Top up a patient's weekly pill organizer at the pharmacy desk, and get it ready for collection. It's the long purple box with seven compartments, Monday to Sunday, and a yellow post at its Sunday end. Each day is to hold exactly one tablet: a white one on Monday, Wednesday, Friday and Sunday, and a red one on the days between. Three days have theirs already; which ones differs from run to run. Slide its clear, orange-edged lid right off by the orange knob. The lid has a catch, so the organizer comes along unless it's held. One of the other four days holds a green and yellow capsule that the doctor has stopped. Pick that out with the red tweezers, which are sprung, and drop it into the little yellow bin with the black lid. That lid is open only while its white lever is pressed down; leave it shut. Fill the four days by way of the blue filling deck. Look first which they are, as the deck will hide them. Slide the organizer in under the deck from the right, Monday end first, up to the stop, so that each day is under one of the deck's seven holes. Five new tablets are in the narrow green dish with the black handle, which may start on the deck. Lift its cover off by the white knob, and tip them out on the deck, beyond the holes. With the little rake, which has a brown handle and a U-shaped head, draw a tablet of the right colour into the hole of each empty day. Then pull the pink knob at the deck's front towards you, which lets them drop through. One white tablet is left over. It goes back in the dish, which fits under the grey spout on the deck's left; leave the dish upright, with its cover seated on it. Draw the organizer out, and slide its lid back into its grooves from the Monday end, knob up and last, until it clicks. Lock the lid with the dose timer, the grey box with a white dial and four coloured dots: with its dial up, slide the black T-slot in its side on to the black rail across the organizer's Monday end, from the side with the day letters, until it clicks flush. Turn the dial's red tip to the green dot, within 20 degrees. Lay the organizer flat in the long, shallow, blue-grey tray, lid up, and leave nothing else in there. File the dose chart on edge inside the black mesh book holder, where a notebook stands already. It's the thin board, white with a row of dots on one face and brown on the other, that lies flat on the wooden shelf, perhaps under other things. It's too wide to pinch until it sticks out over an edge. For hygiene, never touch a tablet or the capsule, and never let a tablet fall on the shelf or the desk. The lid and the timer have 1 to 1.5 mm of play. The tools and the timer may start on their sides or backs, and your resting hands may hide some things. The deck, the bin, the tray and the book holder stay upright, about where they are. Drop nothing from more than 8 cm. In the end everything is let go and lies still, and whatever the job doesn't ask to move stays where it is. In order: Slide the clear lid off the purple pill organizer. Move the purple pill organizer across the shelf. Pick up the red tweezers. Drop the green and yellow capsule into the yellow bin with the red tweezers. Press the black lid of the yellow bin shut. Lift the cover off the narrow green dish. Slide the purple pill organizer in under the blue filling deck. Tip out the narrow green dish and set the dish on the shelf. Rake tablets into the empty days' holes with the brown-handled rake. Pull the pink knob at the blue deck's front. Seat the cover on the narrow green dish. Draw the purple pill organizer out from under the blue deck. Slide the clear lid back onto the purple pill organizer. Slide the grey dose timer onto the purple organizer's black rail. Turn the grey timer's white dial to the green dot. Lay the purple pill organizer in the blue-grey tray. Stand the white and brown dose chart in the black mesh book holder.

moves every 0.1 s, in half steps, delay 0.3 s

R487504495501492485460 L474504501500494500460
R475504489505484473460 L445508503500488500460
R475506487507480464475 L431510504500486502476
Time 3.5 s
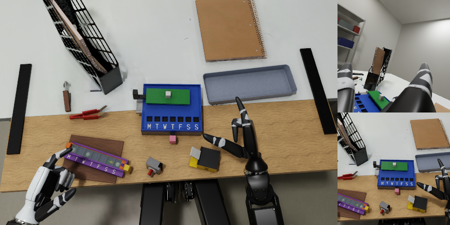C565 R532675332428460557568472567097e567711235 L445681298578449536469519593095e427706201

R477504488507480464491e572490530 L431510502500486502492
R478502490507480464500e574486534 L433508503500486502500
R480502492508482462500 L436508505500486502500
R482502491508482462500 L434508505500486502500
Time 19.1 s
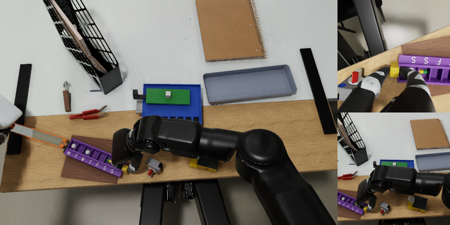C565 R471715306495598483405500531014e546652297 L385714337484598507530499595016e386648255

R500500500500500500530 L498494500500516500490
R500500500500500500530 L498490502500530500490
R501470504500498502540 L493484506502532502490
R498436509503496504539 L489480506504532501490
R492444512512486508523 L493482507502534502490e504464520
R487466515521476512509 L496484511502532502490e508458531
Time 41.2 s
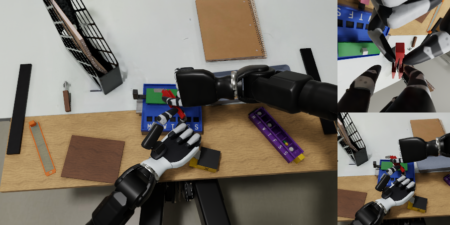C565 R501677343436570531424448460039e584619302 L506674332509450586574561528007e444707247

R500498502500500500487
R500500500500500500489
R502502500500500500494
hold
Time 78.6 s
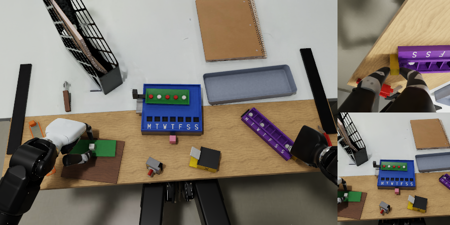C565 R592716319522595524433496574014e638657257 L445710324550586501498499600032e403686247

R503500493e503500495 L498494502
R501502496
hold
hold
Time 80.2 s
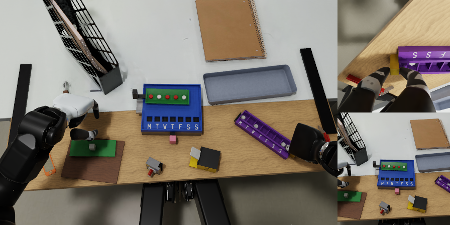C565 R591716321519595526422499562014e637655260 L452697334544590495497507600033e407674267

R482494524504484501492e493474526 L554492562496504509500e554456566
R485492526504484501492 L552488565498504509500
R483492528502484502492 L554488566498502509500
R483494526502486502492 L554492562496502509500
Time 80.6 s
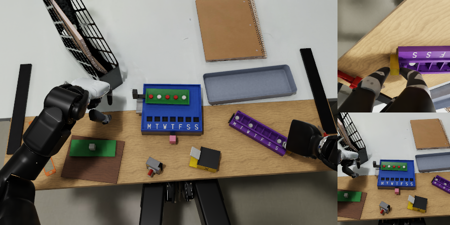C565 R588716324515595528416498554014e636653262 L460698345538592491496512599033e417669279

R479496529503482504492e488472531 L554504556497504507500
R478494531505478503492e485464536 L551516551497504507500
R487492527504486499492 L534514528497502505500
R485492526504486499492 L518504510
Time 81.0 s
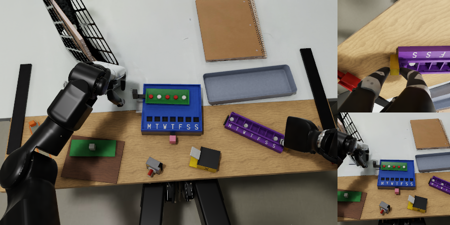C565 R586716327511595528410498544014e635651266 L468698357533593487495515599033e429662290

R479494529504480501492 L507500505
R478494533504476501492e477472537 Le492490502
R476494533502476502492e474466542 Le490490502
R477490537504476499492 L495498503
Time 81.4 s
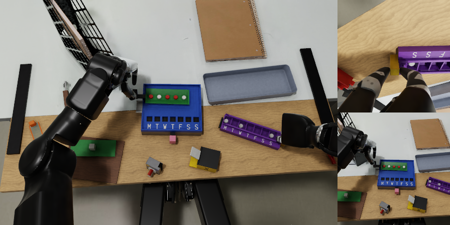C565 R584716330508595530406497534014e633646270 L474700361532594485496517598033e438659294

R473492538504476499492 L496496503
R474494534504478499492
R476492532506480499492
R475492528504484501492
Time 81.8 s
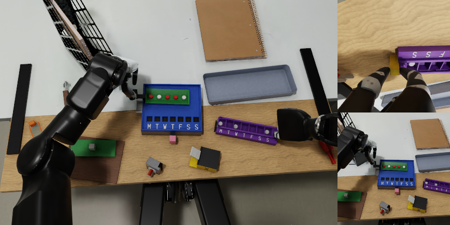C565 R582716334502595530402496519014e629641276 L474700361531594485497517598034e438658294

R482494520504490501492
R482494520504490499492
R481496518502490500492e473476526
R480498520504490501492e469476529
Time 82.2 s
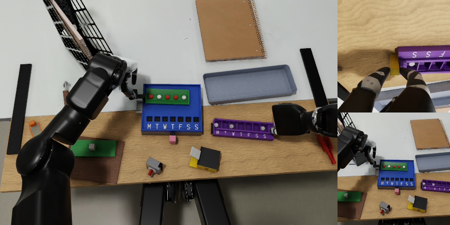C565 R580716338499595530400496508014e625637282 L474700362531594485497517599034e437658294

R478496521504490501492
R480496514502494500492
R485498507
R489498504
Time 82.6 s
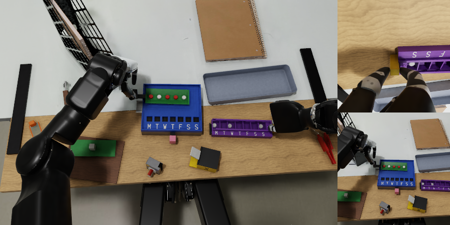C565 R579716340497595531400496503014e621633285 L474700362531594485497517599034e437658294

R491498504
R491498504
R490498502
R490498502
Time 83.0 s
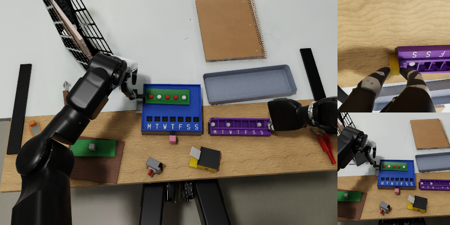C565 R578716342497595531400497502014e620633286 L474700362531594485497517599034e437658294

R491498504
R493498504
R492498502
R492498502
R494498501
R496498501
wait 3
R492498500 L502516500500502500493
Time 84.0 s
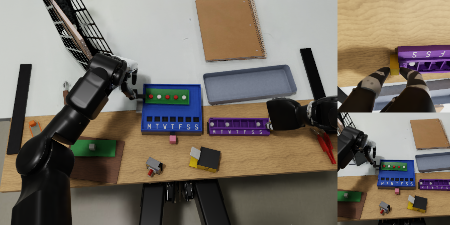C565 R577716342497595531400497502014e619633287 L474700362531594485497517599034e437658294

R484498501 L504532497500502500493
R478498501 L505540495498502498500
R474498501e475478519 L502546491494502499500
R469498500e472472522 L503532493496502501492
R466496503 L507516494498502500492
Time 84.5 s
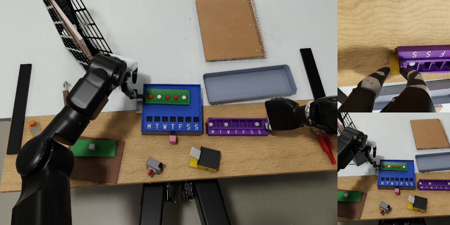C565 R576716342498595532400497502014e619633287 L474701363532594487497515599034e437659294

R455496501 L505506497498502500485
R461498500 L505506497498502500486
R455496499e466482521 L504506497500502500491
R444498497e458480525 L504506497500502500495
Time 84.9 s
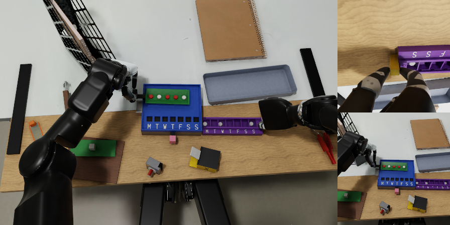C565 R571716342498595532400497502014e614630290 L474705362532594485497517599021e438661293

R436496499 L504504497498502500495
R438496496 L501504496498502500495
R454496497 L502504498
R471496498 L502504498
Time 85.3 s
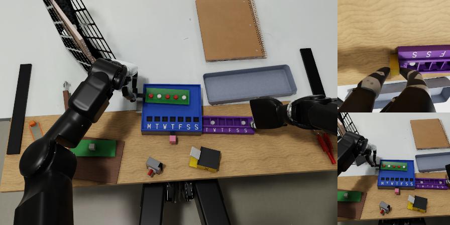C565 R564716343499595532400498503014e610628293 L474706362532594485497517599017e438661293

R477498499e476486511 L502504498
R477498499e474484512 L502502498
R471494500
R471496498
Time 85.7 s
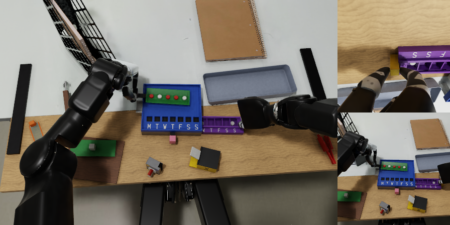C565 R558716343498595532400497503014e605628296 L474706362532594485498517599017e438661293

R477496499
R479496498
R481498498
R487498498e485490505
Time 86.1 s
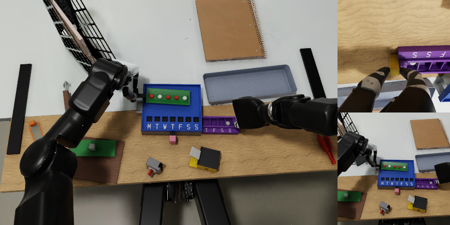C565 R554716343498595532400498502014e601626297 L474706362532594485498517599017e438661293

R491498498e489490504
R492494500
R494496499
R496496499
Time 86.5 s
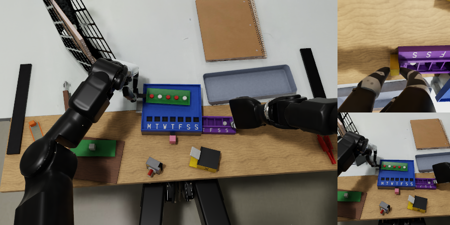C565 R552716343498595532400497502014e600626298 L474706362532594485498517599017e438661293

R496496499
R496496499
R498498498
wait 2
R482498500 L499494504508500498488
R465498501500496500492 L498486509514500497490
R454496503502496512537 L495490517525500493490
R452492504503498526537 L495492527537500490490
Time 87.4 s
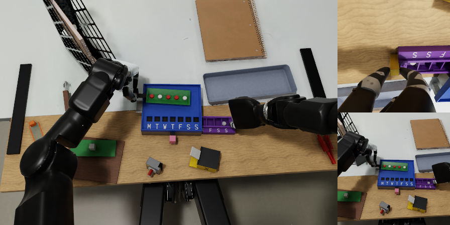C565 R552716343498595532400497502014e599626298 L474706362531594485498516599017e438661293

R456494507504502532522 L491494524541498492490
R469502510504504528506 L489496517540498494490
R467502509503506526500 L492498510540500496490
R463502510502506522500 L491500506540498498490e492570451
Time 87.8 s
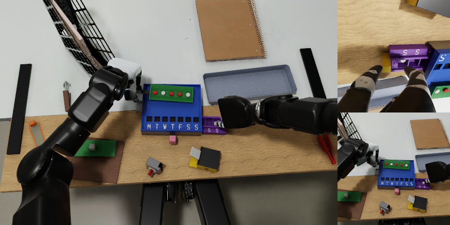C565 R541714342484594532401484498037e597628299 L476705365535594501501498600017e435666290

R465504509502504512500 L492500502540498498490e503576446
R467506511 L501506496537498492490
R469502508 L509506492532500496490
R475500509 L499500494530498498490
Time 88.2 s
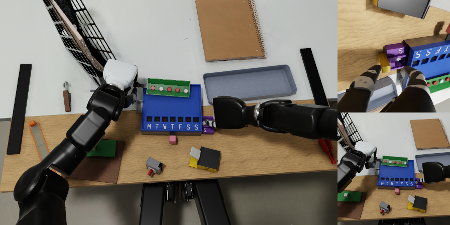C565 R532713342469589533406467499039e598633299 L474705368534589528500470595017e431677282

R484500511 L495496497530498498490e519552453
R486500513 L495498495530498498490e527554452
R490500510 L500504492525498495490
R494498509 L500504492526500497490
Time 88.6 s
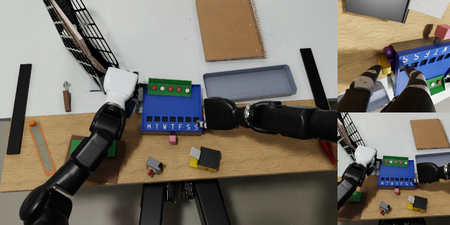C565 R526714342467589532406466499039e595635300 L475706367535580548501448586017e432687273

R496498509 L495498497528500498490e527536462
R495498507 L491496498528498498490e533536461
R495498507 L493498497515496495490
R496496509 L496498501505498497490
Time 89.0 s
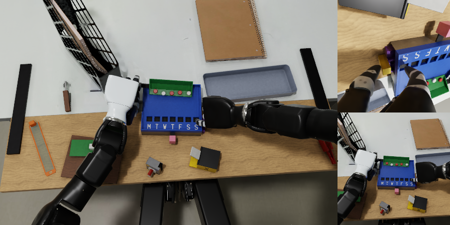C565 R526714343469589533406467500039e593635300 L475706366536569563501432574017e436695265

R495496507 L493490506
R495498507 L493490506
R495498507 L496486511
R495496505 L497482515
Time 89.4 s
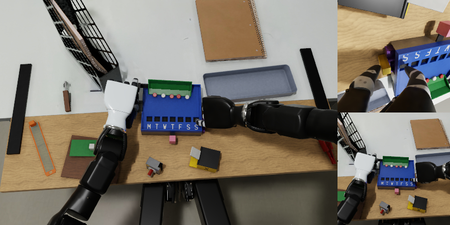C565 R526714343469589533405467500039e593635300 L475706365537563569500426567017e440699261

R495496503 L498482519
R495496503 L496482519e524500509
R496498503 L496478511488500500490e521496512
R496498503 L498476502473498497490
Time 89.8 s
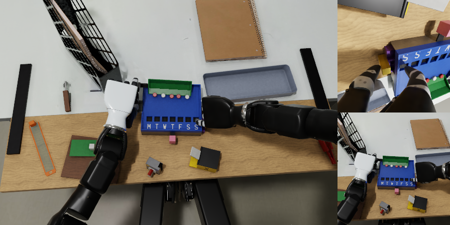C565 R526714343469589534405468500040e593635300 L475706365537563569500426567017e440699261

R495496503 L498472500469498498490
R495496503 L498468502469500500490
R497496505 L499464504469500500490
R497496505 L493462506471500500490
